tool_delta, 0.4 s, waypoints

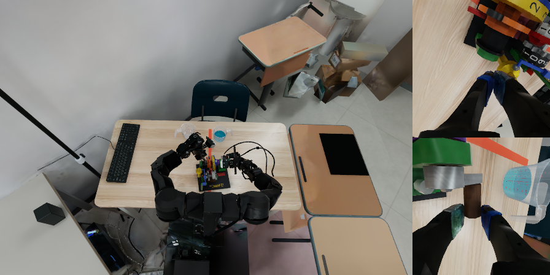R 150 1188 549, -43 69 58, -9 -67 74, 17. L -11 1106 500, 12 99 -3, 52 -9 -85, 0. Camera 1268, 2 87 50, 100 -2 0

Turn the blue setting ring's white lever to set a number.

R500500500500500500483 L525510496477528461500
